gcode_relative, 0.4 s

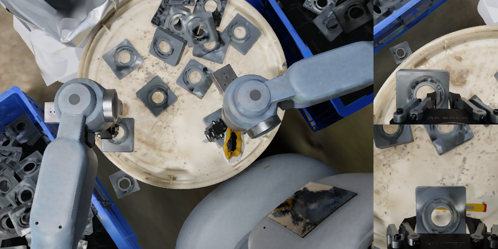R 279 -62 82, 2 5 -100, -14 -99 -5, 76. L 448 135 86, 3 -9 -100, 80 -60 8, 20. Camera 204 113 1165, 13 -10 -99, -60 -80 0

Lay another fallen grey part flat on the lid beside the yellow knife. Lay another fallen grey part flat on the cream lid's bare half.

T1 G91 G1 X35.9 Y42.4 Z-17.2 A-2.5 B0.2 C4.4 S34.3
T2 G91 G1 X48.6 Y-21.0 Z-17.2 A1.2 B1.5 C3.6 S0.4
